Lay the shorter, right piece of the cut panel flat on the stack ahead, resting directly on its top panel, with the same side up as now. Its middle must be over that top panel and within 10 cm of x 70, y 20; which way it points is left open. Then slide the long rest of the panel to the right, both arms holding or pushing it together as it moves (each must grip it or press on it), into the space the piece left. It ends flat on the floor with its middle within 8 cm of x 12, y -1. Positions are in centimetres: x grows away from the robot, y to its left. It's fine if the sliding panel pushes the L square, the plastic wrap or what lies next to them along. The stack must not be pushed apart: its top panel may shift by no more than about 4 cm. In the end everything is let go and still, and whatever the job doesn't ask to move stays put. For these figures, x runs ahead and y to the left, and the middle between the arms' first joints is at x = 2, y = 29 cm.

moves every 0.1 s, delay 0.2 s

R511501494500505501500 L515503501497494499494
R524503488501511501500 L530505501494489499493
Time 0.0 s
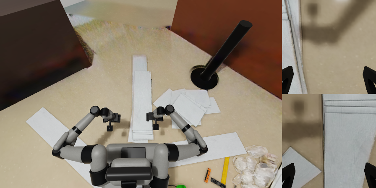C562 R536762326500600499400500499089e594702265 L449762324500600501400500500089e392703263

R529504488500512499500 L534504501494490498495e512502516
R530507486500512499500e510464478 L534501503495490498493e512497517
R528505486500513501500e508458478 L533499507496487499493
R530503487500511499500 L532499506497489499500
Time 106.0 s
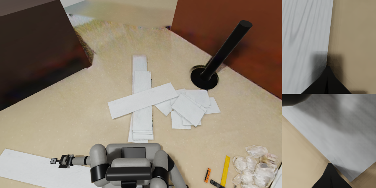C562 R559834152453588506581541543000e572740205 L325834250433573507508498600000e431754252

R510500519504496499500 L496500478499496501500
R510500519505494499500 L497500478498496501500
R507500513503496499500 L498500483498497500500
R505500512503497499500 L499500486
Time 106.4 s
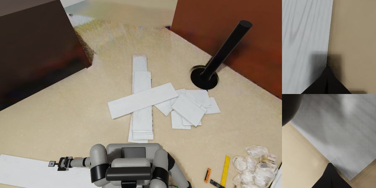C562 R562834158453588507579538548000e576739210 L323834244432573504504498600000e429754250

R504500511503496500500 L498500487499497500500
R505500511503496500500 L498500487
R504500510503497500500 L499500488
R504500509503498499500 L499500489499498501500
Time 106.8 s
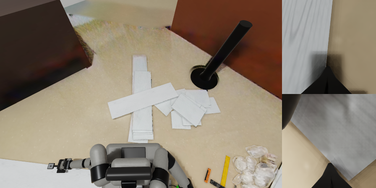C562 R564834161453588506576537554000e577738213 L322834240432574502501499600000e428754249

R504500509503498499500 L499500489
R504500509502497500500 L499500488499497500500
R503499508 L499500489
R502499507 L499500491
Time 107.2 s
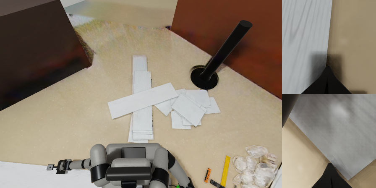C562 R565834164453588507573535558000e578738214 L322834238432573501500499600000e428754248

R501500504 L500500494
R500499502 L500500495
L500500495
L500500496
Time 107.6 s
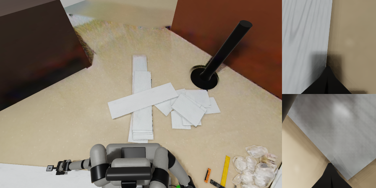C562 R566834165453588506572535560000e578738216 L322834237432574500498499600000e427754248

L500500496
L501500497
L501500498
hold
hold
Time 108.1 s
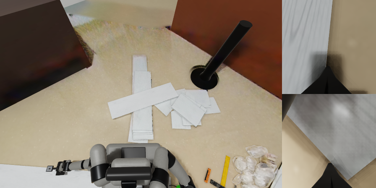C562 R566834165453588507573534560000e579738216 L322834236432574499498500600000e427754248

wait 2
R504492495499492500500 L500489502
R509483491497484500500 L500478504
R518478488496480499500 L507476498502498499500
R524474484495479498500 L517481494505496497500
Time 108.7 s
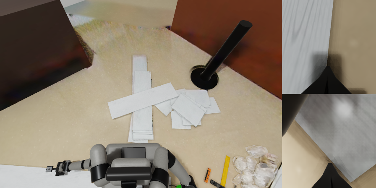C562 R565833166452587504569535564000e581735217 L322832234432574497497500600000e429754248

R520474484496480500500 L526494488507495495500
R516478492498482503500 L527500487507495495500
R515487497500487502500 L519501492506496497500
R515487500501487502500 L519501490505496497500
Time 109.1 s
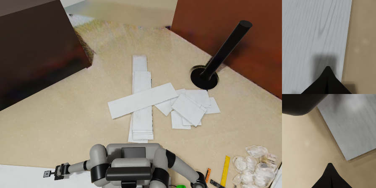C562 R571825164452587489549537579000e592723222 L328825227436576495488497599000e436756249

R514485501501485504500 L521500487507495496500
R514485498500488503500 L517499489506496497500
R516486500500487502500 L518500489505496497500
R513485503501485504500 L521499489507495497500
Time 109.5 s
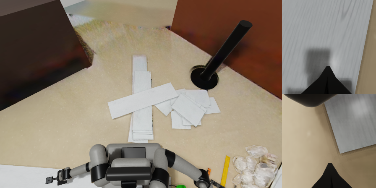C562 R575820166450585484533536587000e595717226 L337825219440580493479493598000e440757249

R512488503501488503500 L517499491506496498500
R514490505501487502500 L518500490506496497500
R509487506501484504500 L521500488507495496500
R509490505500487503500 L516499488505495497500
